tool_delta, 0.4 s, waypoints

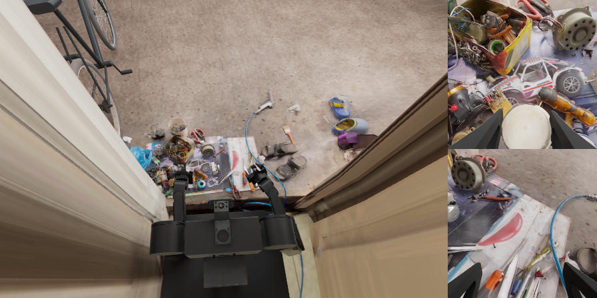R 171 1281 587, -40 42 82, 82 -24 52, 75. L -220 1300 572, 5 63 78, 100 1 -7, 45. Camera 1438, 0 87 49, 100 0 0

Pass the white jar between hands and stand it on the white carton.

R508503514522505490501 L545518522494502506490
